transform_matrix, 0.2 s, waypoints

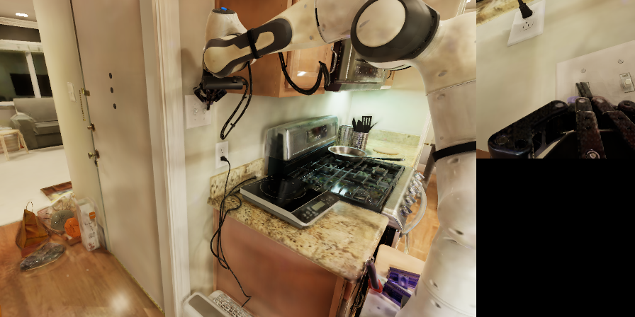R 787 -148 419, 46 -27 -85, 50 86 -1, 0. Camera 134 526 533, 56 -76 -33, -80 -60 3
matrix: -0.733 0.503 0.457 0.787 0.422 0.864 -0.274 -0.148 -0.533 -0.008 -0.846 0.419; gripper: 0.000

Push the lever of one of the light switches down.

matrix: -0.731 0.491 0.475 0.789 0.409 0.871 -0.271 -0.152 -0.546 -0.003 -0.838 0.407
